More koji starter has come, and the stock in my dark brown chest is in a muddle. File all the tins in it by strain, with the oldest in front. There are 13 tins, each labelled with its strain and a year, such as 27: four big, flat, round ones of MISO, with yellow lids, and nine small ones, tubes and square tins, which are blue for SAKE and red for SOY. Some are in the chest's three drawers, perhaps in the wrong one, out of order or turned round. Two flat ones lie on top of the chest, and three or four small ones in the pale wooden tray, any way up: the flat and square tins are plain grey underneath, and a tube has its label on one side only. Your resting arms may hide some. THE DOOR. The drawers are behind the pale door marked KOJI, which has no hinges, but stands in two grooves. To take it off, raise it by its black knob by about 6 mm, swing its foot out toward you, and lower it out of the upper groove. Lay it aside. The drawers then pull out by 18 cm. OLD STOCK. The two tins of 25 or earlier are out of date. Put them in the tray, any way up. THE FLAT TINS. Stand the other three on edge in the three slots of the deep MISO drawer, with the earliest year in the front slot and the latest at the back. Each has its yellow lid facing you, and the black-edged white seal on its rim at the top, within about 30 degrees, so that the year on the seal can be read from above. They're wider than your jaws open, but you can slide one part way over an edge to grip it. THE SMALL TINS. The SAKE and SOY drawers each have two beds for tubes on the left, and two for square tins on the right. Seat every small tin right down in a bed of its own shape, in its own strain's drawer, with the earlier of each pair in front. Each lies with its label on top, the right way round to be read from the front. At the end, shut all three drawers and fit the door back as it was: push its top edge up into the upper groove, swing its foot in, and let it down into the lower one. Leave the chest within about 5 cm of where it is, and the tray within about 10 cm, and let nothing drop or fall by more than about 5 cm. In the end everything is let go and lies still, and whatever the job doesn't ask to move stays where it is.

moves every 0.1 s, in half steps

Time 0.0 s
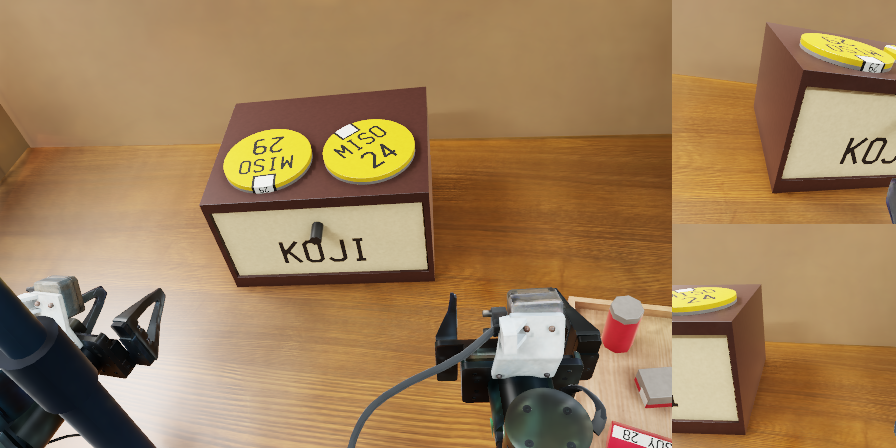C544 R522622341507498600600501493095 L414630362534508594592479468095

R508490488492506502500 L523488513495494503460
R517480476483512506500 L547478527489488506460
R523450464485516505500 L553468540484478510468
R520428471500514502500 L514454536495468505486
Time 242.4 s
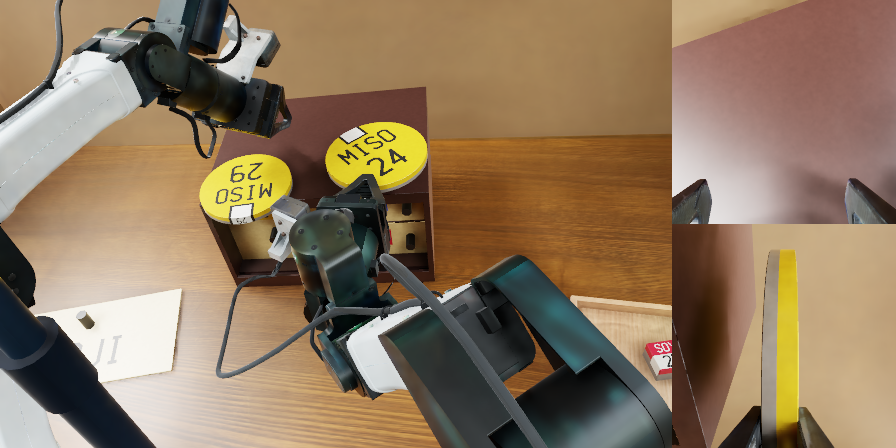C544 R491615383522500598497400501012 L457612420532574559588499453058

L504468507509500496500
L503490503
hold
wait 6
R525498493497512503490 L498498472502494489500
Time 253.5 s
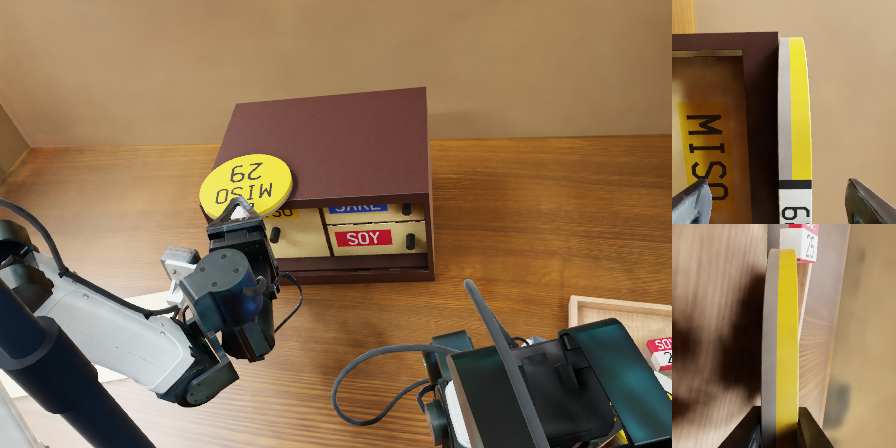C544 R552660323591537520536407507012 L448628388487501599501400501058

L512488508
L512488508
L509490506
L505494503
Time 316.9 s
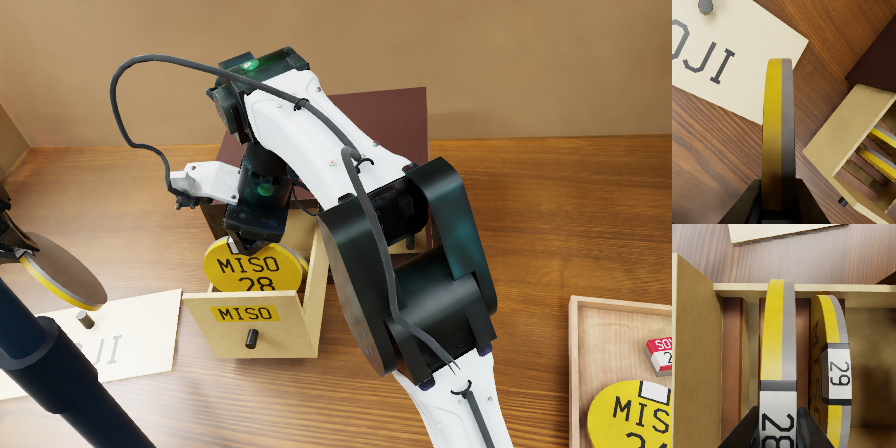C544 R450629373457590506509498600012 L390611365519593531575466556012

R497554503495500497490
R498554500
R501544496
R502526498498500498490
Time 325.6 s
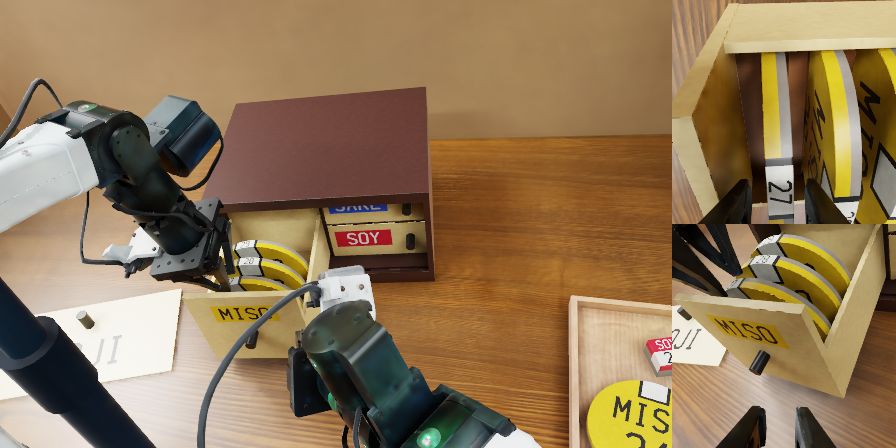C544 R468631340453543577587537532013 L443633365522597507509491599023

R494560501487540515500 L493440495520502490500
R496566511487544517500 L468452503513516495500
R488564521493548524500 L443470512507530503500
R497554515493538516500 L453480518505528503500
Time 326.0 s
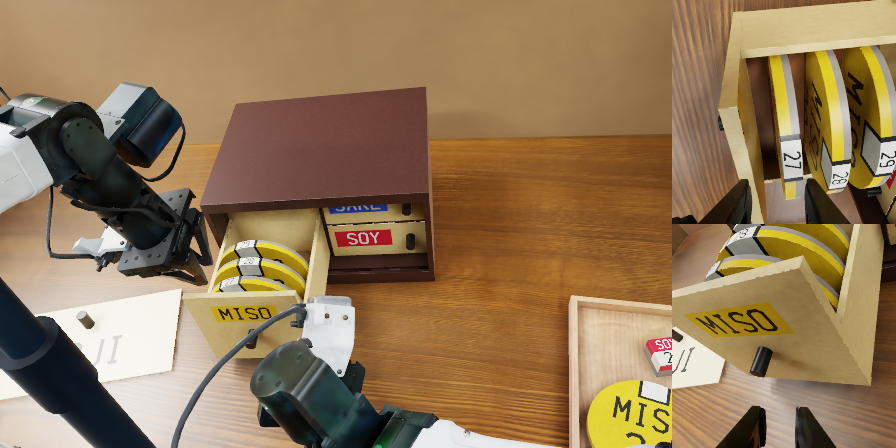C544 R462641341462544582587547515013 L437627364525596509514487598023

R504566520493538514500 L455476528509536502500
R493552534501538524500 L447476532509544502500
R495556526497530517500 L454482532509536502500
R500560529495530515500 L450492535507544505500
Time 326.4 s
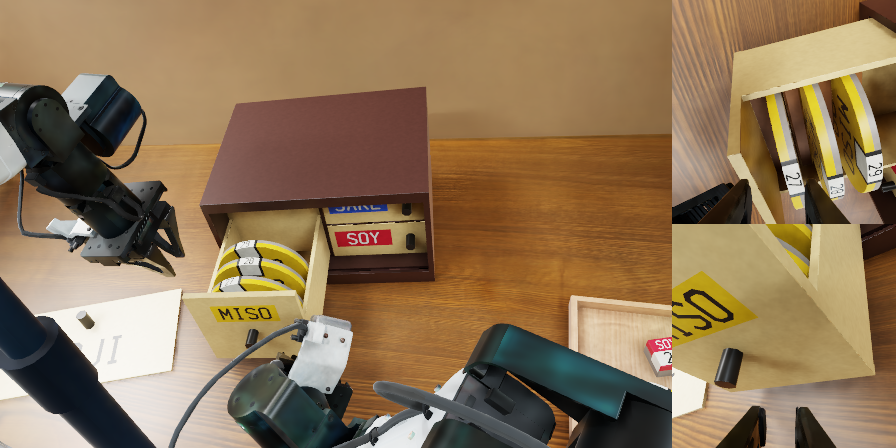C544 R458650346471541586583556501013 L429624366526596506530486594023

R491546543503530522500 L440500533504550507500
R493538534501524514500 L425506541504554507500
R500514520500516508500 L421510541506560507500
R503488514504512507500 L420514539506562507500
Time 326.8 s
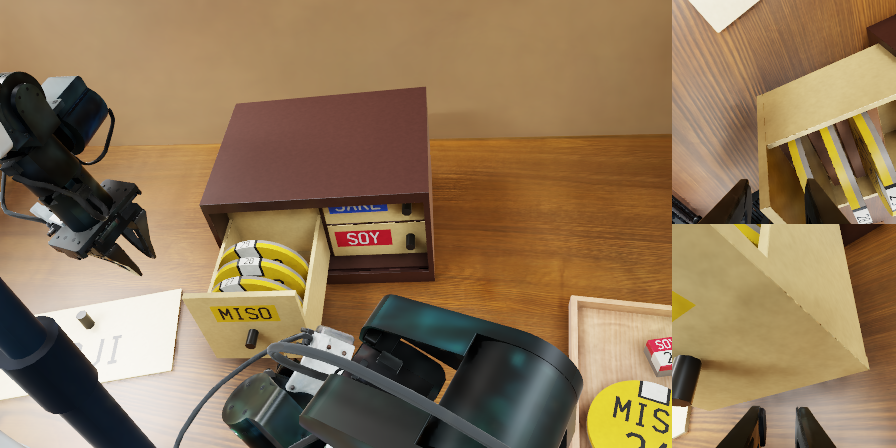C544 R457657349476541588579561493013 L417626369524597499550489586023

R501484512506508507500 L418518540506564509500
R500486510505506505500 L417524540506564509500
R500488510503504503500 L412530539504564511500
R502494508 L435522530504548509500
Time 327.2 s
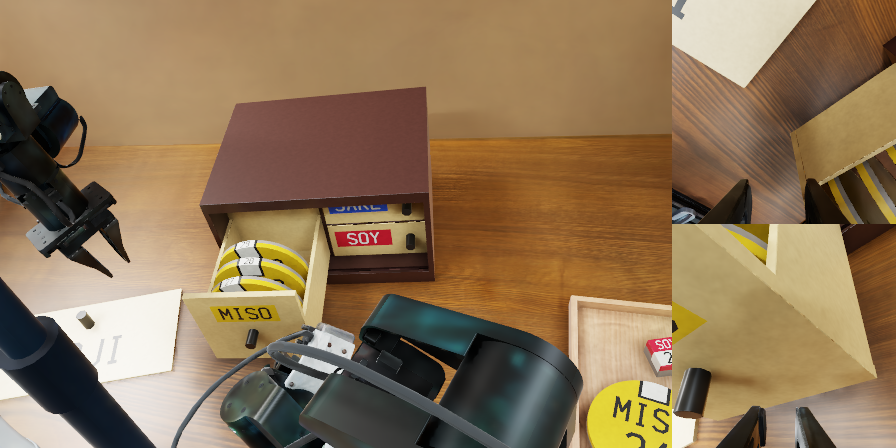C544 R457656350477539589577563492013 L405631373522597493571489569023

R501496506 L432524529504548511500
L425528530502548512500
L431526529502540512500
L429534529501542512500
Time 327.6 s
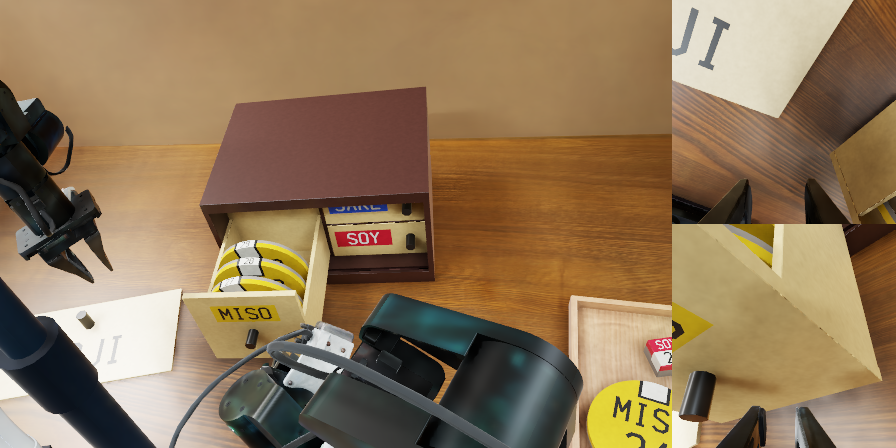C544 R457655350477539589577563492013 L398635375519598489582490556023

L423538533503544514500
L429534529502538512500
L425540530503540514500
L423546531503544514500
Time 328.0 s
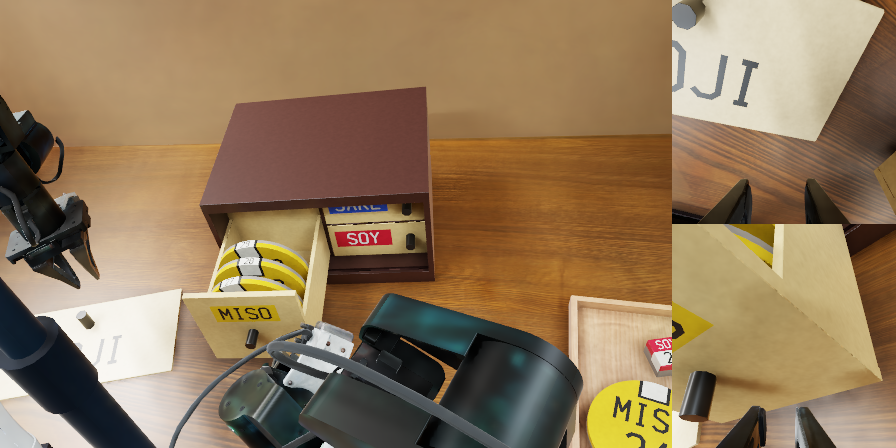C544 R457655350477539589577563492013 L388641378514598487592492538023

L426544528501538512500
L427550522497538513500
L431550523499536513500
L433550520497534513500
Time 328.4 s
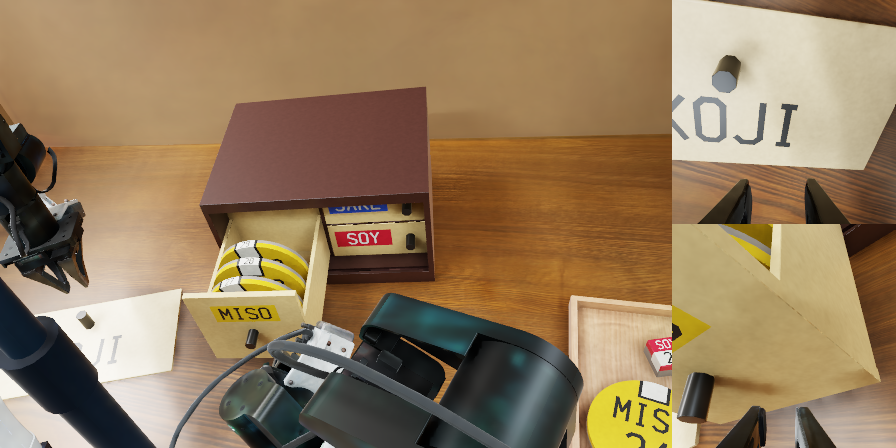C544 R457655350477539589577563492013 L380648382509599487597494522023

L441544512494530511500
L455544508494522509500
L465542507495516507500
L472540502495510507500
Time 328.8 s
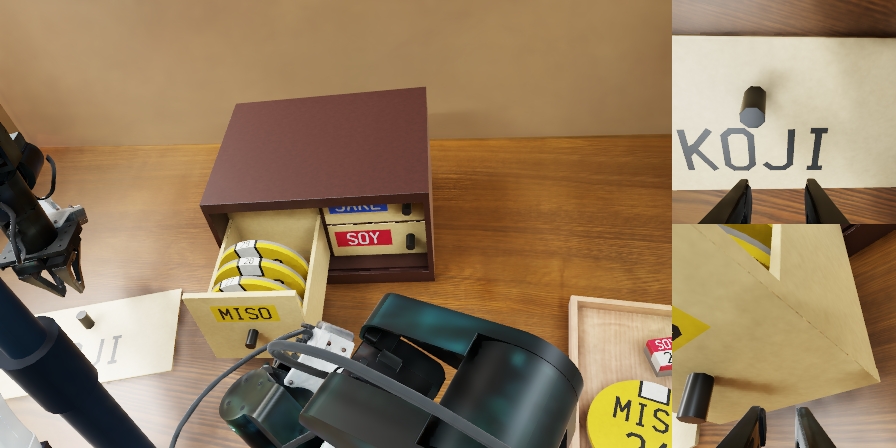C544 R457655350477539589577563492013 L375653384506599487599496512023

L477540497493506506500
L477538497493504506500
L477536497493504506500
L477536497493502506500
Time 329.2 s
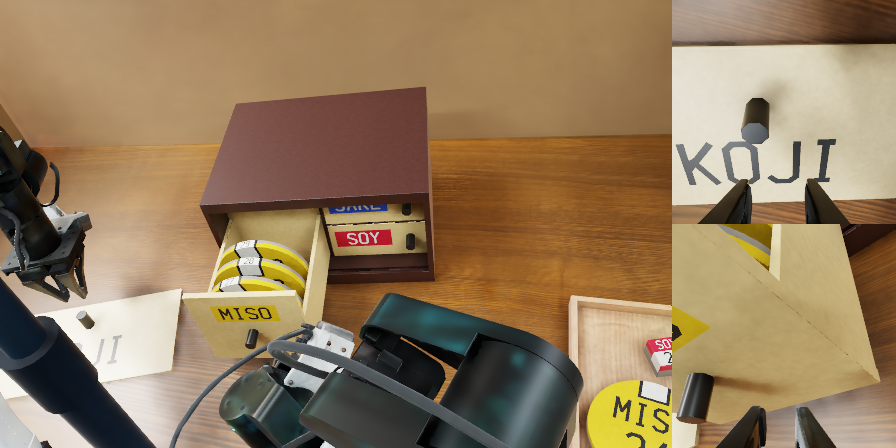C544 R457655350477539589577563492013 L375656384505599487599496510023

L479536496493502506500
L479530496493502506500
L480524494493502506500
L479520496493502506500
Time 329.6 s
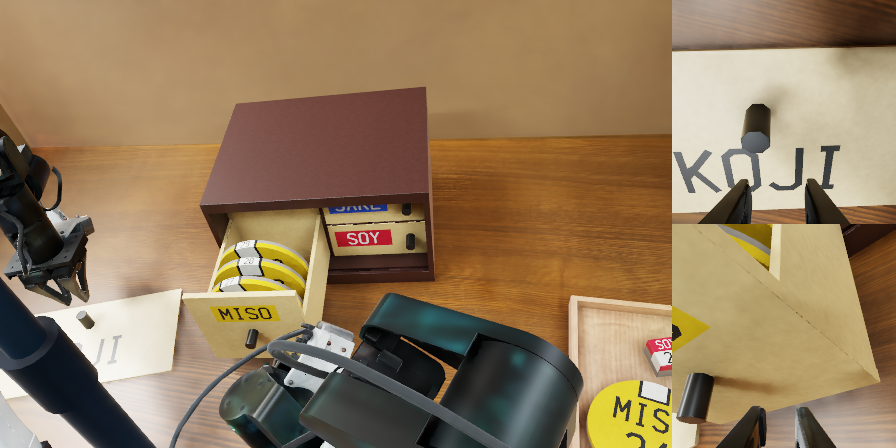C544 R457655350477539589577563492013 L375658384505599486600496509023

L479520496493500508500
L479520496493500508500
L481518498493500506500
L485514497495500505500
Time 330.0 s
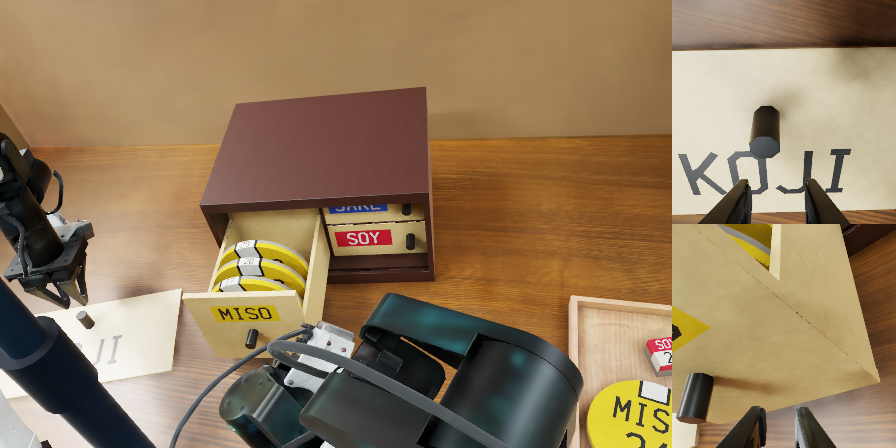C544 R457655350477539589577563492013 L373660383504599484600498509023

L490506500
L495500503
hold
hold
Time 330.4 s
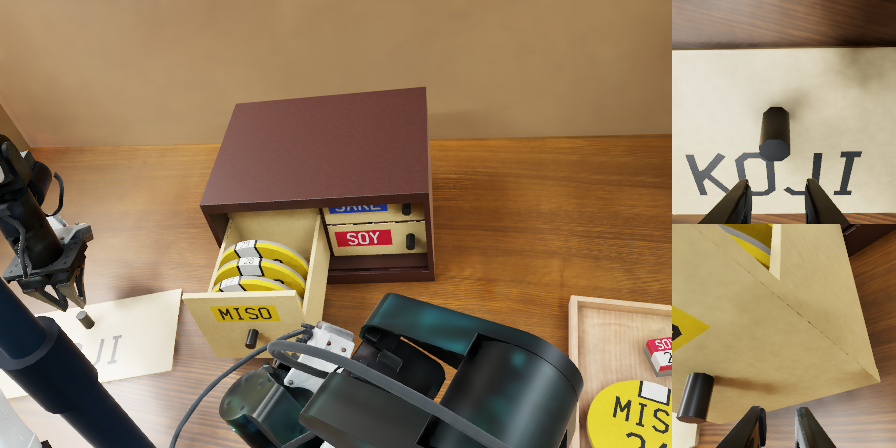C544 R457655350477539589577563492013 L372660383502599483600499509023

hold
hold
R500498520 L500500502502500500519
R502498540 L499498504502500500519
R503500563508506498500 L500498502500500498509
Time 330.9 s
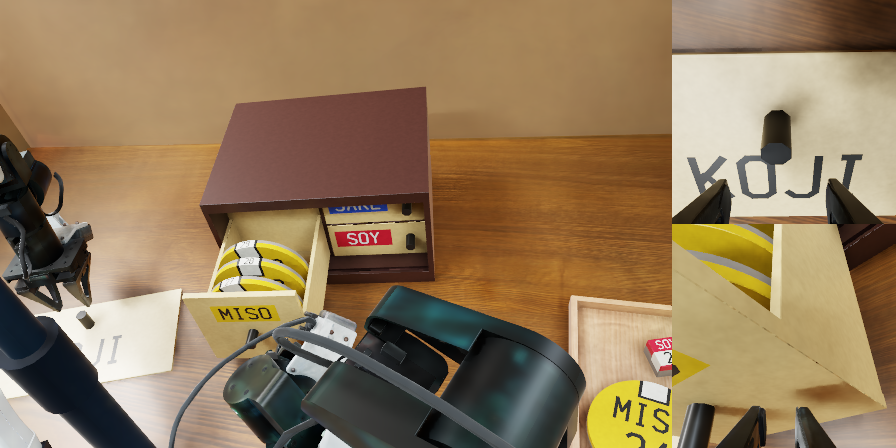C544 R458654355479537590576565491013 L372660383502599484600500509041

R503506573513508495500
R503510563512508491500
R506508568514510491500 L501496504
R508508574516514490500 L501496504
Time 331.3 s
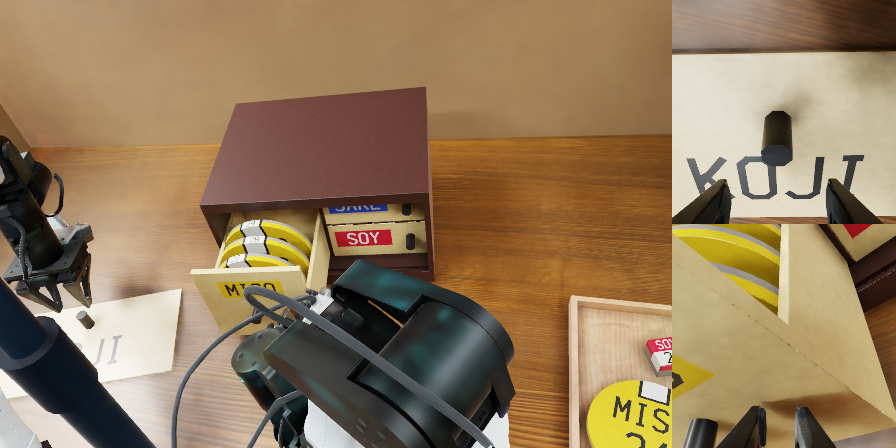C544 R458654367484530594575565492013 L372661383502599483600499508041

R508508578516516490500 L501496504
R513508579516516490500 L501496504
R515506581518518490500 L500496502
R515508579516516490500
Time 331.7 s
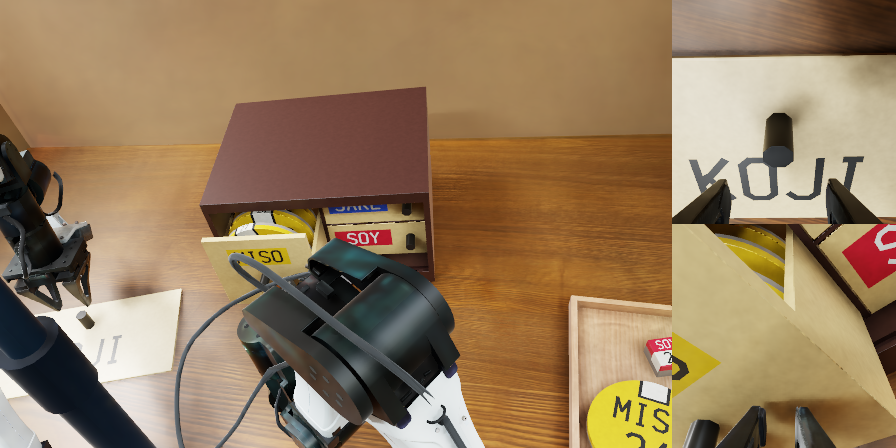C544 R459654381492520598575565493013 L372660384502599484600500508041

R514506577516516490500
R515506568512514491500
R513506561511514494500
R512506547509510494500
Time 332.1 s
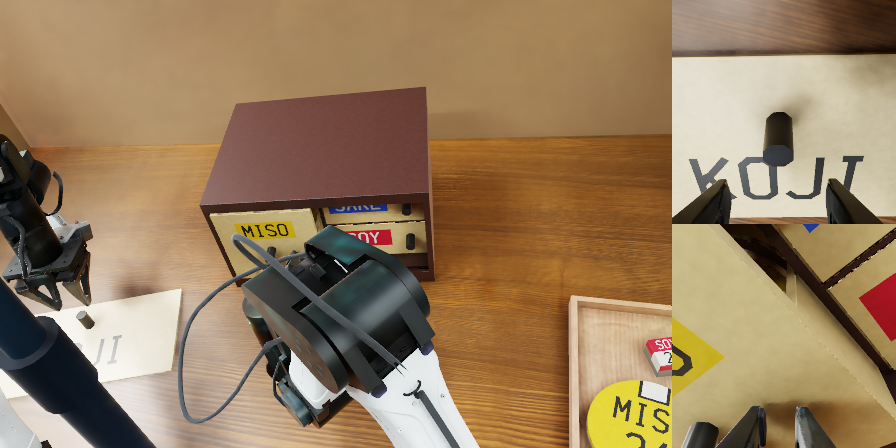C544 R460654392499513599576565493013 L372660384502599484600500508041

R510506537507508494500
R511508530505506495500
R510508529503506495500
R508508519
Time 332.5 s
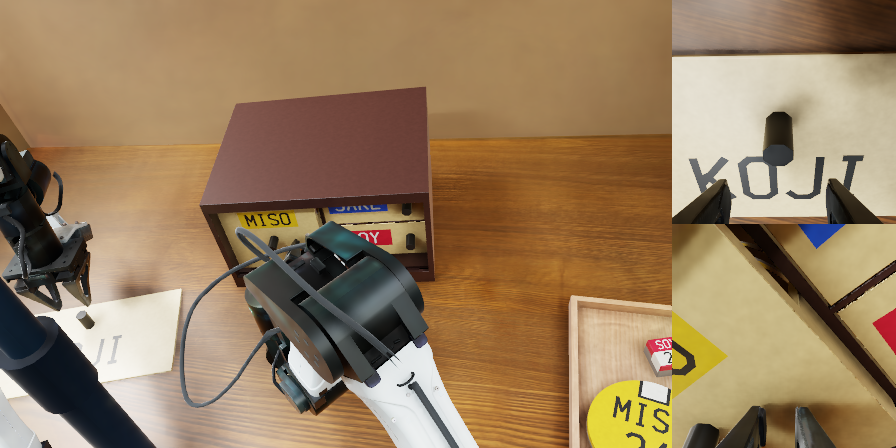C544 R460654397501510599576564493013 L372660384502599484600500508041

R508508517
R508512517
R508514521
R507514521
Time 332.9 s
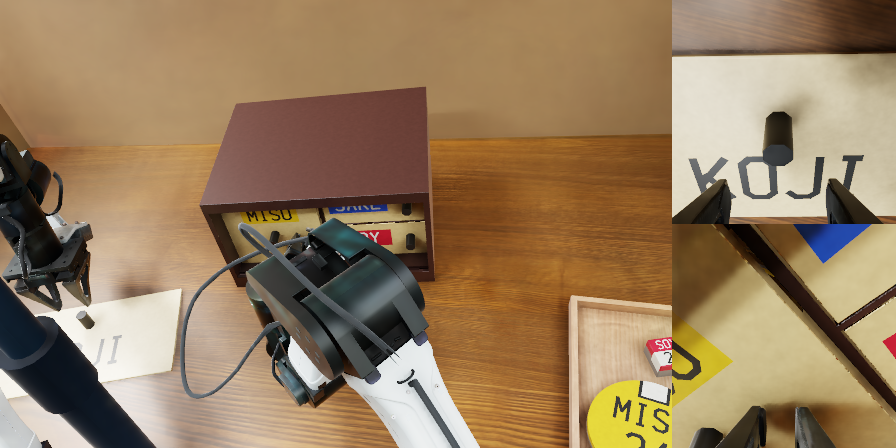C544 R461653399502509600576564492013 L372660384502599484600499508041

R508514519
R507514513
R506516507
R505516505
